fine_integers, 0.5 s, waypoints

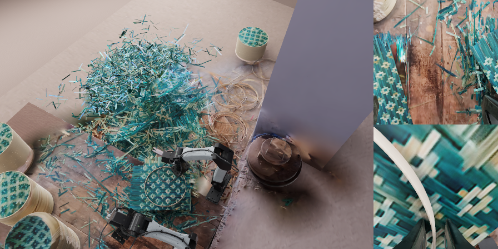R 230 -169 133, -1 -2 -100, -35 -94 2, 21. L 276 275 361, 46 1 -89, -2 -100 -2, 98. Camera -146 426 1751, 27 -47 -84, -87 -49 0
23036,-16920,13264,30672,-5580,-41,2110,27579,27544,36062,-30337,326,-7457,9820

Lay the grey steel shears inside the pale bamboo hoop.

24888,-18992,17903,31101,-5159,-47,2196,27579,27543,36069,-30336,327,-7460,9820
